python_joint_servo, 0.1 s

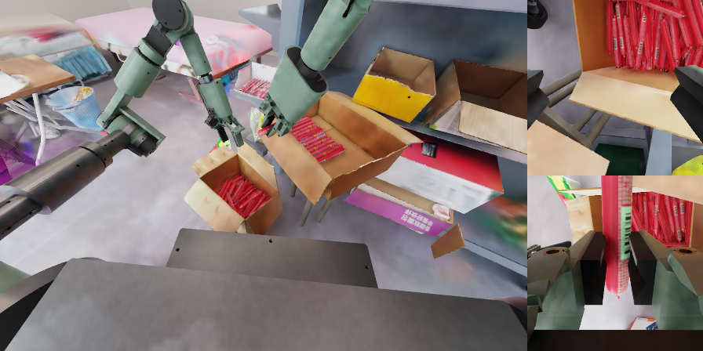R joints 56 88 -38 -86 140 40 124, 501 25 578, 33 33 -88, -65 -60 -47, 14. L joints 11 81 -58 -76 -83 117 142, 555 148 467, -21 -28 -94, 57 74 -35, 75. Torso joints 0. Base. Head 5 52. Camera 108 5 876, 61 5 -79, 9 -100 0
right.servo_j([0.978, 1.532, -0.657, -1.506, 2.444, 0.696, 2.160])
right.gripper.move(0.014)
left.servo_j([0.194, 1.410, -1.008, -1.324, -1.444, 2.049, 2.487])
left.gripper.move(0.075)
torso.move(0.000)
base.move(0.000, 0.000, 0.000)
head.move(0.087, 0.906)

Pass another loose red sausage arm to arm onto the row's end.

right.servo_j([0.986, 1.456, -0.683, -1.521, 2.486, 0.805, 2.141])
right.gripper.move(0.000)
left.servo_j([0.282, 1.410, -0.920, -1.504, -1.349, 2.053, 2.400])
head.move(0.085, 0.904)
